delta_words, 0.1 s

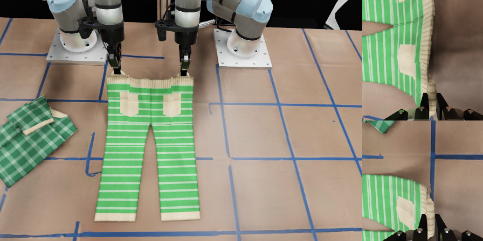R -179 664 578, 1 95 -31, -3 31 95, 12. L 54 662 584, 1 95 -32, -3 32 95, 12. Camera 810, 6 86 50, 100 -7 0

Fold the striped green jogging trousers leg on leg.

R down 18 away 11 tipaway 0 close 11 L down 18 away 12 tipaway 0 close 11
